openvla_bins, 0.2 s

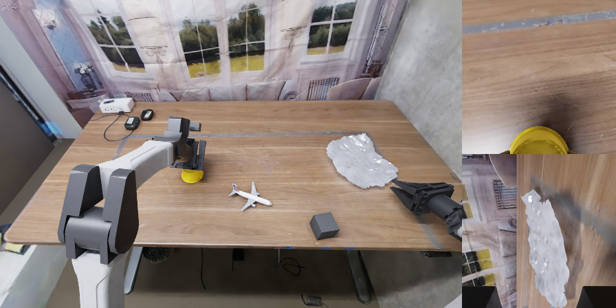R 506 99 679, -16 -46 87, 9 87 48, 22. L -144 48 795, 9 7 99, 99 9 -10, 61. Camera 645, -2 -69 -73

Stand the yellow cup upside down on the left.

128 128 128 128 128 128 79 128 128 128 128 128 128 69
